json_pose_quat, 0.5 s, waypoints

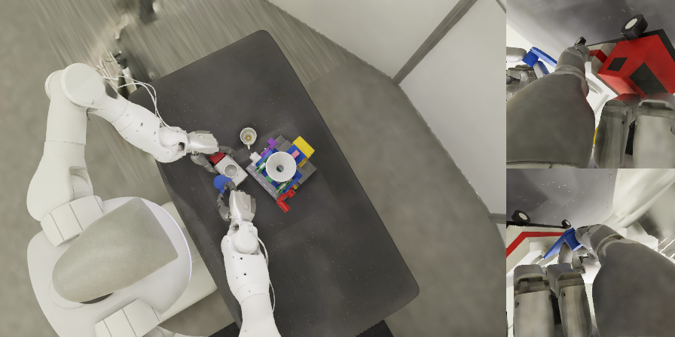R 346 66 108, -25 60 -76, -92 -39 0, 12, tips -44 -88 191, -42 -106 192, -23 -77 97, -4 -81 91, 15 -88 82. L 393 161 73, 13 -57 -81, 97 23 0, 66, tips -52 61 200, -52 141 199, -21 75 100, -1 76 94, 18 83 84. Camera 385 -87 1322, 8 14 -99, 87 -50 0
{"right": {"position": [0.346, 0.066, 0.108], "rotation": [0.192, -0.783, 0.517, 0.288], "gripper": 0.012, "thumb": [-0.044, -0.088, 0.191], "index": [-0.042, -0.106, 0.192], "middle": [-0.023, -0.077, 0.097], "ring": [-0.004, -0.081, 0.091], "little": [0.015, -0.088, 0.082]}, "left": {"position": [0.393, 0.161, 0.073], "rotation": [0.241, 0.592, 0.745, -0.191], "gripper": 0.066, "thumb": [-0.052, 0.061, 0.200], "index": [-0.052, 0.141, 0.199], "middle": [-0.021, 0.075, 0.100], "ring": [-0.001, 0.076, 0.094], "little": [0.018, 0.083, 0.084]}}

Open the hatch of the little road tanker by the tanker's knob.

{"right": {"position": [0.350, 0.059, 0.108], "gripper": 0.005, "thumb": [-0.045, -0.087, 0.191]}, "left": {"position": [0.392, 0.161, 0.073], "gripper": 0.023}}
